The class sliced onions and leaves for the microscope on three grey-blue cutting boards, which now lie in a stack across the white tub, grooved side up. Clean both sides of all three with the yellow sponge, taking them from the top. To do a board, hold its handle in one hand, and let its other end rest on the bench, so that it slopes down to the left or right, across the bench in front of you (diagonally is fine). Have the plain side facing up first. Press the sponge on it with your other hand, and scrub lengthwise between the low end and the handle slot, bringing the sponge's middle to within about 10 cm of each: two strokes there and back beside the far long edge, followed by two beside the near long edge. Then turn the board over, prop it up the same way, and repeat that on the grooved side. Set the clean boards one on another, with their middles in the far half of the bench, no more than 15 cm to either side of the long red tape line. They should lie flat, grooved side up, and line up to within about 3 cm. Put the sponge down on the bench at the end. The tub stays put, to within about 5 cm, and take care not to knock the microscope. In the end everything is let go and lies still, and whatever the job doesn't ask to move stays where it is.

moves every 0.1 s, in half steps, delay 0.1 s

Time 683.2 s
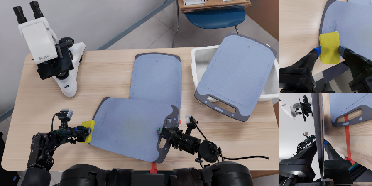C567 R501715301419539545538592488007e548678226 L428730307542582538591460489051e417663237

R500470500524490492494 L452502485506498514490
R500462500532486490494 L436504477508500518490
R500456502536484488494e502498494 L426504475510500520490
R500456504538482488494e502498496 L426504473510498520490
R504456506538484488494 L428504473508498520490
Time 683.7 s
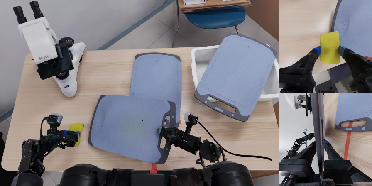C567 R500709300418537543545588512007e550677225 L414730304531584545595472486051e415659234

R504458506538486488494 L428504473508500520490
R506460506540486488494 L426502475510500520490
R506462506540486488494 L426502473510498520490e486472498
R506466508540486486494 L430504473508498520490e484472502
R506468510540486488494 L432508471506500520490
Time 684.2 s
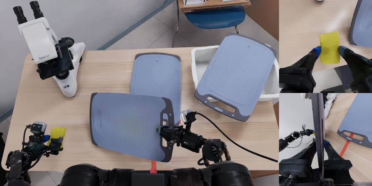C567 R500701300414533540550574545007e553676225 L396728299516582554598490485051e414655232

R508470510540486488494 L454508477504500512490
R508470512540488486494e540490514 L474506484502500506490
R508472512540488486494e546488517 L492504494
R504474508540484486494 L498502498e490484508
R500476506538484488494 Le488482510
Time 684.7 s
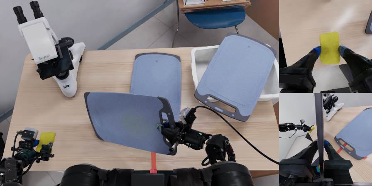C567 R501695300413530538549549572007e560674227 L388729295510582557599498485051e412653232

R502476508538486488494 L500502496
R506478512538488488494e546484523 L502504496
R506478512538486488493e560476531
R504482508538484488493
R502486508538486488493 Le492486508
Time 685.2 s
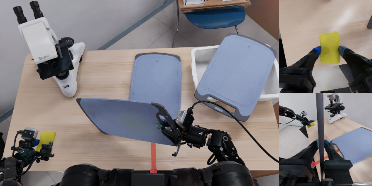C567 R501691300410529532538514592007e568671232 L388729296510582557599499484051e411651234

R502492508536486488493 Le492486510
R502494508536486488493e530482528
R504498508538486488493
R506502512538488488493
R506506514536488490493e522484530
